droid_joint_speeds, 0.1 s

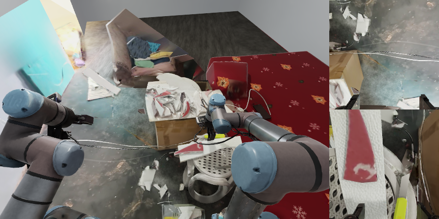R joints 88 -78 114 -126 -89 83, 507 -219 77, -1 0 -100, 99 10 -1, 78. L joints 73 -126 112 -102 -81 -14, 372 407 409, 47 1 -88, 0 100 2, 88. Camera -69 41 974, 66 0 -75, -2 -100 -2

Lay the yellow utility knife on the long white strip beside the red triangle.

[-0.03, 0.06, -0.07, 0.01, -0.01, -0.03, 0.11, 0.00, 0.00, 0.00, 0.00, 0.00, 0.00, 0.00]
